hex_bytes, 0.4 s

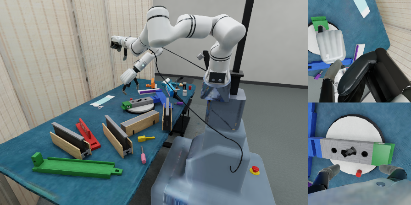R -153 351 1003, 16 98 14, -84 21 -50, 76, tips -5 78 139, -13 143 153, -15 87 76, -34 79 72, -51 80 66. L -196 118 997, -5 81 58, -43 -54 72, 76, tips 5 77 139, 18 143 151, 21 87 84, 37 78 73, 54 80 67. Camera 486, 0 40 92, 100 1 0

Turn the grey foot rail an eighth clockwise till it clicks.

8F08559158495E751B1E27FE7D281C8068357FC800800800800800800800800800800800800800800800361800800800800800800800800800800800800800800800
